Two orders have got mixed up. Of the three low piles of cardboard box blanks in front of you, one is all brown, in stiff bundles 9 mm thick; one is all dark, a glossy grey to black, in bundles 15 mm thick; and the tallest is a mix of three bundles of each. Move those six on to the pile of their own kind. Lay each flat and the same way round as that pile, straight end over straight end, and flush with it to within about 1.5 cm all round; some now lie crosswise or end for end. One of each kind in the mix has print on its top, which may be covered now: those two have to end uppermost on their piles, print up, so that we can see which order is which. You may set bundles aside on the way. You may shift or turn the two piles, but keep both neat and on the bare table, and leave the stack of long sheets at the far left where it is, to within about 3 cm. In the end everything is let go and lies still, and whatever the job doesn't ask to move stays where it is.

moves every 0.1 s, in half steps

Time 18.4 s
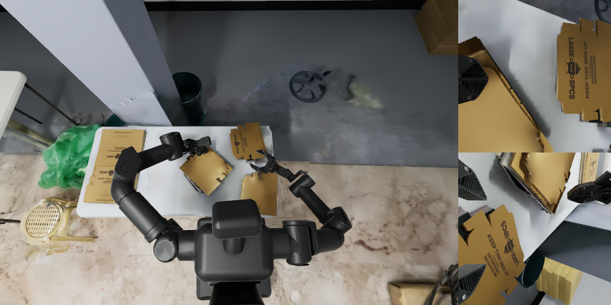C571 R539803354425539553548479585082e623744248 L468800362539590520521513403000e405690293

R452500440475518521500e499508454 L452490502504522508500
R452504440471520519500 L451492499501522508500
R448496442471520516500 L454492501502522511500
R450500443472518512500 L456492500502522511500
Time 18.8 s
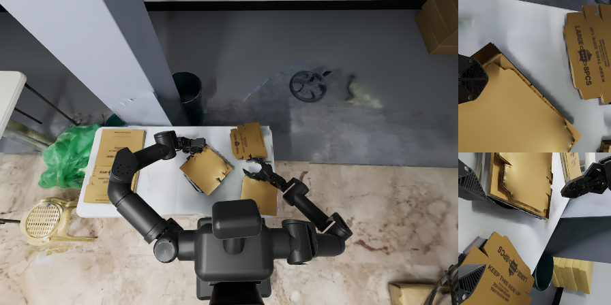C571 R530804343428541556562502578082e623746241 L459799361535592515502515401000e404688292

R448496445471518509500 L458494499499524512500
R446498446468518506500 L458496499499524512500
R444496447467518501500 L463496500498522513500
R445494450468516499500 L462496497496522512500
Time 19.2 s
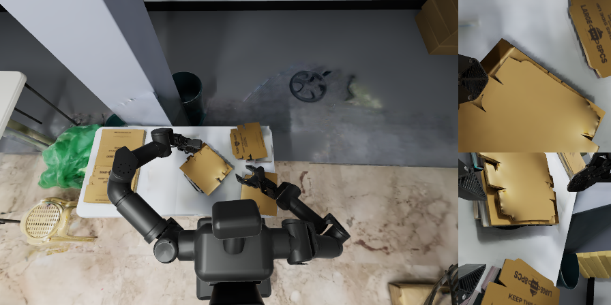C571 R521805332435554554572520566082e619749239 L452798360529595507484512402000e404686292

R443490453470514498500 L467496498496522512500
R445492457468516494500e432558508 L464498498497522515500
R442488460470514490500e412566515 L468498496495522516500
R440486464471512489500 L470498498494520515500
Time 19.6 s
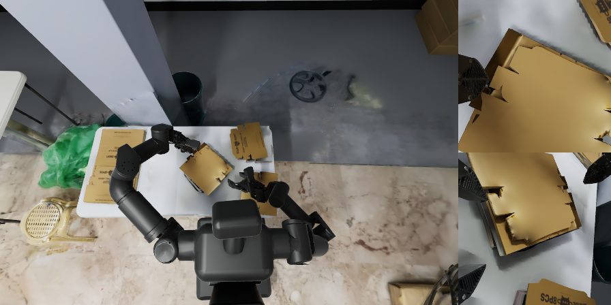C571 R511805322446571546581529552082e606759241 L446798359520598500467506406000e407685294

R442488468471510486500 L471500496494520515500
R442490470471510486500 L472502494494520515500
R444492472472508484500 L474502491491520516500
R442496468471506482500 L473502493491520516500
